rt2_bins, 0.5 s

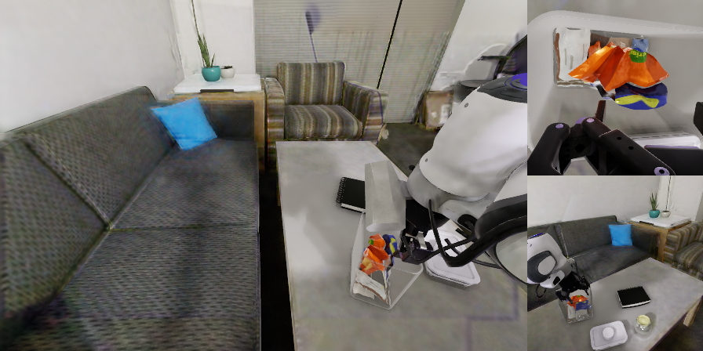R 529 140 136, 26 -13 -96, 85 -44 29, 82. Camera 274 480 508, 82 -14 -55, -18 -98 -1

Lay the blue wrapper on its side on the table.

0 129 128 125 128 128 128 14
